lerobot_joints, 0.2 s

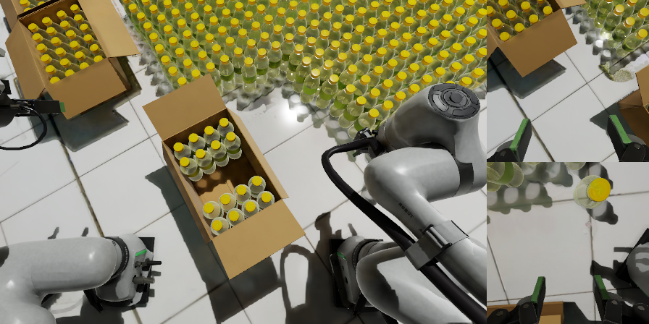R joints 13 -53 -5 -171 -6 118 77, 261 -349 234, 1 -2 -100, -88 -47 0, 60. L joints 5 -63 7 -161 3 127 10, 349 446 403, 48 1 -88, 1 -100 0, 91. Camera 59 -45 929, 28 4 -96, 1 -100 -4
{"right_j1.pos": 13.3, "right_j2.pos": -52.8, "right_j3.pos": -4.7, "right_j4.pos": -170.5, "right_j5.pos": -5.5, "right_j6.pos": 117.9, "right_j7.pos": 76.9, "right_grip.pos": 66, "left_j1.pos": 4.6, "left_j2.pos": -63.0, "left_j3.pos": 6.8, "left_j4.pos": -160.8, "left_j5.pos": 2.5, "left_j6.pos": 126.7, "left_j7.pos": 9.8, "left_grip.pos": 100}

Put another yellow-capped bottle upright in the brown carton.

{"right_j1.pos": 8.2, "right_j2.pos": -53.3, "right_j3.pos": -11.3, "right_j4.pos": -170.8, "right_j5.pos": -10.4, "right_j6.pos": 117.7, "right_j7.pos": 68.3, "right_grip.pos": 66, "left_j1.pos": 4.6, "left_j2.pos": -63.0, "left_j3.pos": 6.8, "left_j4.pos": -160.8, "left_j5.pos": 2.5, "left_j6.pos": 126.7, "left_j7.pos": 9.8, "left_grip.pos": 100}
